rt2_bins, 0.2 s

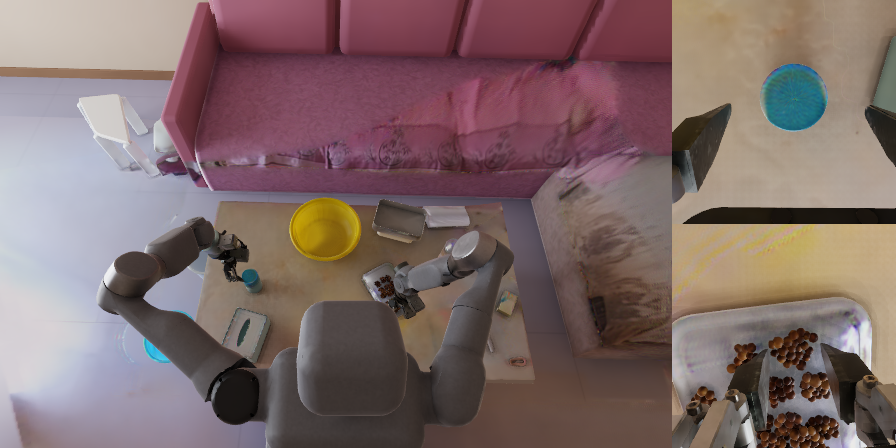R 385 -218 20, 0 0 -100, -51 86 0, 37. L 466 358 172, 0 -32 -95, -100 3 0, 87. Camera -83 28 1523, 49 0 -87, 2 -100 1

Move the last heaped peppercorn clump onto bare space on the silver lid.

0 128 128 139 128 128 128 146 128 128 128 128 128 128 1
